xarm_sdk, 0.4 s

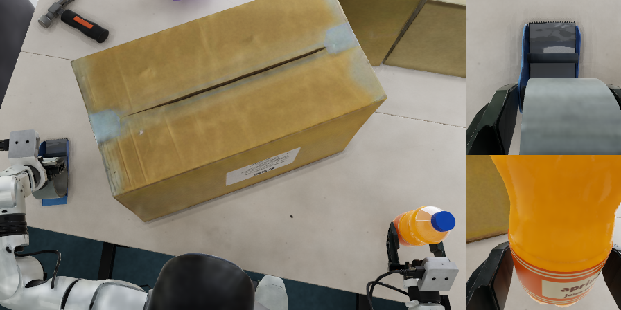R 240 -316 138, 96 22 -16, 22 -98 -1, 64. L 225 429 46, 47 16 -87, 31 -95 -1, 57. Camera 78 -15 919, 28 6 -96, 22 -98 0
right.set_servo_cartesian([239.8, -316.1, 138.2, -175.4, -80.9, 8.2])
right.set_gripper_position(667)
left.set_servo_cartesian([224.6, 428.6, 46.5, -179.6, -29.7, 17.8])
left.set_gripper_position(588)

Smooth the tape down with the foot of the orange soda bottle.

right.set_servo_cartesian([242.9, -308.1, 160.5, -183.4, -83.2, 17.0])
right.set_gripper_position(244)
left.set_servo_cartesian([222.8, 427.5, 44.3, -179.3, -29.0, 17.8])
left.set_gripper_position(170)
